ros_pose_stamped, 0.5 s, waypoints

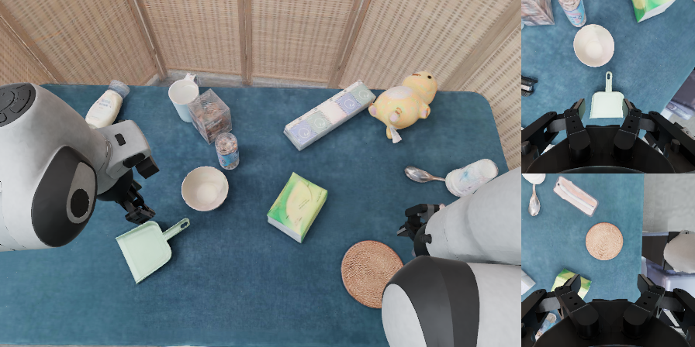R 326 -247 296, -2 -1 -100, -100 -1 2, 85. L 418 230 221, 0 -11 -99, -80 -59 7, 58. Camera 246 -8 838, 37 1 -93, 7 -100 1
right_pose: {position: {x: 0.3258, y: -0.2469, z: 0.2960}, orientation: {x: 0.711, y: -0.703, z: -0.004, w: 0.012}}
right_gripper: {position: 0.0849}
left_pose: {position: {x: 0.4176, y: 0.2297, z: 0.2214}, orientation: {x: 0.893, y: -0.447, z: 0.024, w: 0.051}}
left_gripper: {position: 0.0580}

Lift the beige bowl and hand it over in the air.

left_pose: {position: {x: 0.5055, y: 0.2097, z: 0.1379}, orientation: {x: 0.980, y: -0.165, z: -0.005, w: 0.115}}
left_gripper: {position: 0.0510}
